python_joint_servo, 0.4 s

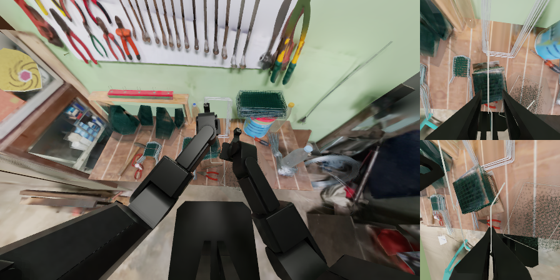R joints 0 -2 25 -100 -14 -33 73, 457 -42 191, 32 28 -90, -11 -94 -33, 1. L joints 20 2 -35 83 5 40 -82, 561 35 223, 35 -3 -94, 7 -100 6, 36. Torso joints 0. Base. Camera 218 23 733, 50 1 -86, 1 -100 -1
right.servo_j([0.000, -0.032, 0.430, -1.739, -0.253, -0.570, 1.282])
right.gripper.move(0.001)
left.servo_j([0.356, 0.040, -0.611, 1.451, 0.085, 0.690, -1.423])
left.gripper.move(0.036)
torso.move(0.000)
base.move(0.000, 0.000, 0.000)

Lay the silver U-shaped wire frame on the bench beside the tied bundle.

right.servo_j([-0.001, -0.020, 0.430, -1.739, -0.258, -0.570, 1.281])
right.gripper.move(0.000)
left.servo_j([0.360, 0.040, -0.614, 1.445, 0.085, 0.690, -1.423])
